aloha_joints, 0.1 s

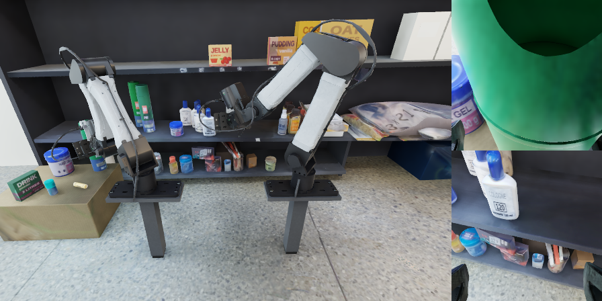R joints 52 75 25 19 34 18, 280 -18 121, 87 22 -44, 26 -97 2, 85. L joints 46 127 30 81 0 -1, 304 547 20, 66 69 -29, 73 -69 2, 93. Camera -556 -1 439, 89 -1 -46, -1 -100 0
[0.806, 2.216, 0.518, 1.410, -0.002, -0.025, 0.95, 0.915, 1.315, 0.437, 0.324, 0.587, 0.314, 0.87]

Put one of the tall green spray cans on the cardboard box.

[0.798, 2.120, 0.400, 1.437, -0.002, -0.020, 0.95, 0.915, 1.315, 0.437, 0.324, 0.587, 0.314, 0.86]
